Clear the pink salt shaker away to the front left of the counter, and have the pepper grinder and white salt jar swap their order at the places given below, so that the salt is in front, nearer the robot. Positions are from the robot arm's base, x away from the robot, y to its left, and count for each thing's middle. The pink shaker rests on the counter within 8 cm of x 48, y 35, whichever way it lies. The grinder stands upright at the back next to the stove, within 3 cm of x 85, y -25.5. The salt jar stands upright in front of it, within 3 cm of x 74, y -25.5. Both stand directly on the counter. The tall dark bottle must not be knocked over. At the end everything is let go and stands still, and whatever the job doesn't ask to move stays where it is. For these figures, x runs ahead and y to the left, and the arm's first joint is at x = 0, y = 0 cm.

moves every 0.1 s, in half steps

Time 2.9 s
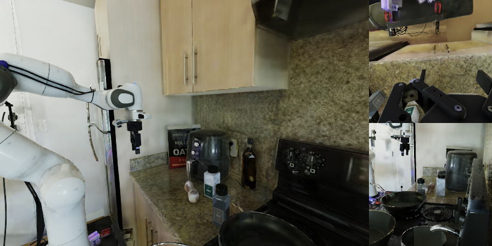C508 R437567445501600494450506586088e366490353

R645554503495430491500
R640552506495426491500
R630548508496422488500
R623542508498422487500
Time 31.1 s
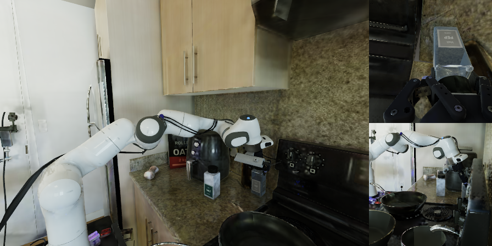C508 R600600452532590528433501574058e462534410

R513540509
R513540507
R513540507
R513540507
R513540507
R513540509
R513534507
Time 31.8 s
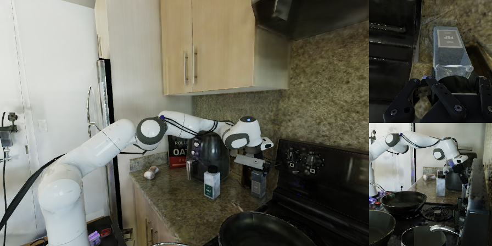C508 R600602453532590529433500574058e462535410

R510524506
R508512507
R506506508
R505506506
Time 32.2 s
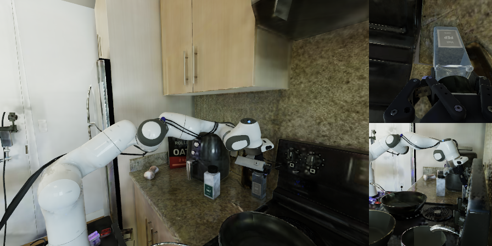C508 R601604453532590529433501574058e463536410

R505508506
R504508504
R503508505
R503508505
R503510505
R503510505
R503508505
R503508505
R503508505
R503508505
R503508505
R503508505
R504506504
